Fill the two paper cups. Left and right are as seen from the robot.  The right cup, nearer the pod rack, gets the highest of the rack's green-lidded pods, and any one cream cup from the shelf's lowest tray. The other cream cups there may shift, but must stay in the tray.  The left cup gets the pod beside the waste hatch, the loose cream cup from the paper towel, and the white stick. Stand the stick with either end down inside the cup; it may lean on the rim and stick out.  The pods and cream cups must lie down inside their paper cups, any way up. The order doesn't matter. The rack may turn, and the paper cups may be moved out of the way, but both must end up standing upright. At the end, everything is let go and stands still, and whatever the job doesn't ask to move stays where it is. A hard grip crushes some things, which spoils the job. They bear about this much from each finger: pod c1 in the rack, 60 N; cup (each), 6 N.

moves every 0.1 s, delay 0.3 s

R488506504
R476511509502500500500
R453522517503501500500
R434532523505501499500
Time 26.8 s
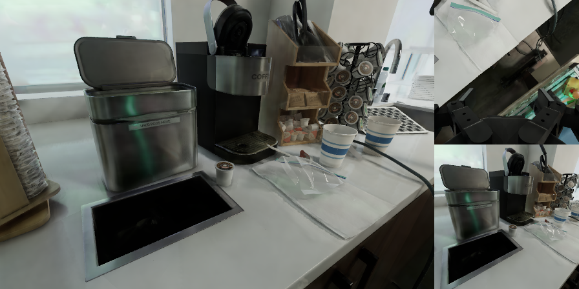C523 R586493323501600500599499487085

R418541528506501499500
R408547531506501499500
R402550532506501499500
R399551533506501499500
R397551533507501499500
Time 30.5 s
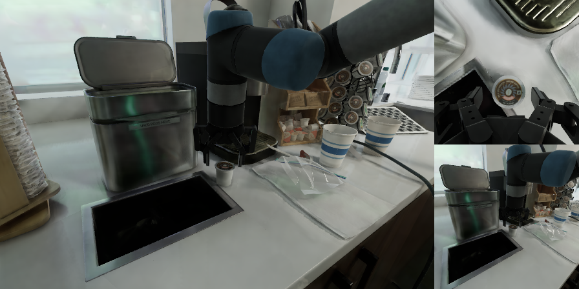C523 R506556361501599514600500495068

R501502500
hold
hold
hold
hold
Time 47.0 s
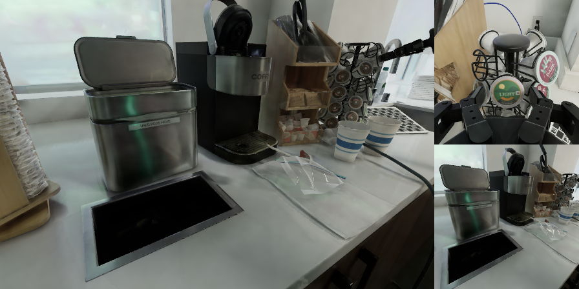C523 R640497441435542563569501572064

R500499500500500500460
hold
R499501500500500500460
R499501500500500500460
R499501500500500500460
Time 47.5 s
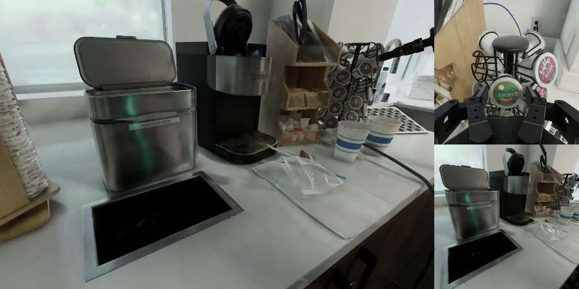C523 R640496441435542564570500571049

R499501500500500500460
R506497494
R512493488
R525485477
R536478467
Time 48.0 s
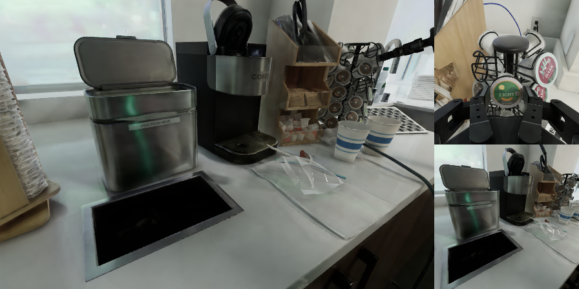C523 R640496441435542564570500571045

R536488454492501493490
R533501443485502485490
R515526440475503475490
R499546441468503468490
R486561443463504463490
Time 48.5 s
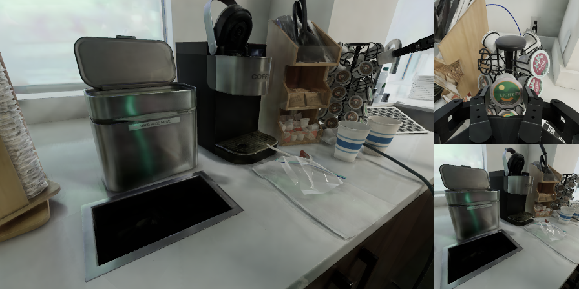C523 R647493433436545563570500571045

R478570445461504460490
R475569449462504461490
R476566453464504462490
R480553461470503469490
R484542469476503475490
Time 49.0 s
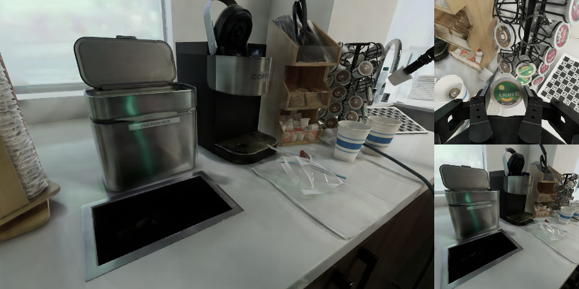C523 R645509415461583540573502568045

R490528480484502483490
R494517488490501490490
R497510494495501494490
R498505498498500497490
R499503499
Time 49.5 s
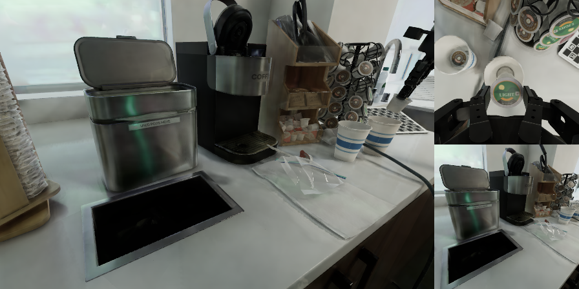C523 R639522405485598516575500566045

R500502500
R500502500
hold
hold
hold
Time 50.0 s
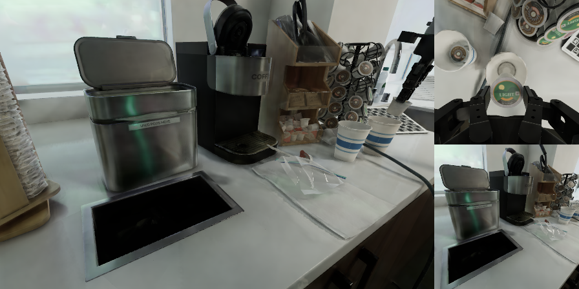C523 R639523404489598514575499566045

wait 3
R494509506
R488518512
R488530512
R489540510
R493542506
R496542503
R498531501
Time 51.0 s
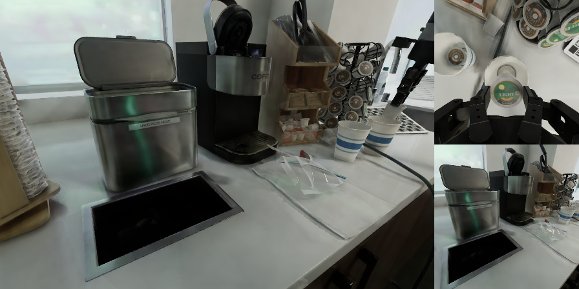C523 R637527406489598514575499566045

R498520500
R499511500
R499505500
R499503500
hold
